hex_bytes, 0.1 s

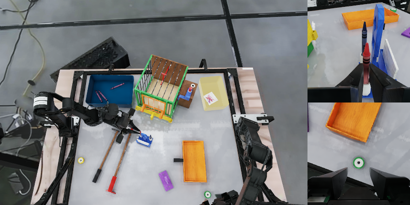R 249 974 -49, -12 94 32, 94 0 35, 47. L -91 958 255, 88 35 -33, -35 0 -94, 6. Camera 1026, -1 92 40, 100 1 0

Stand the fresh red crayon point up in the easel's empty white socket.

8008008008008008006887F47FF807800800800FFF
